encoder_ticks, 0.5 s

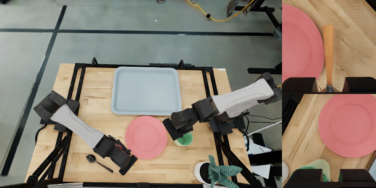R joints 2 87 66 -50 -10 -9, -103 -184 148, -25 27 -93, 88 46 -11, 3. L joints -18 112 78 -42 -10 10, -176 130 64, 1 -30 -95, -73 65 -22, 10. Camera -265 35 927, 43 -2 -90, 1 -100 2
2074,3035,2797,1482,1938,1951,3,1841,3320,2935,1574,1931,2165,10

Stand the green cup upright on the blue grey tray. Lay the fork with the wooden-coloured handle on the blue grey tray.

2075,3030,2816,1465,1939,1951,0,1841,3303,2948,1553,1934,2164,0
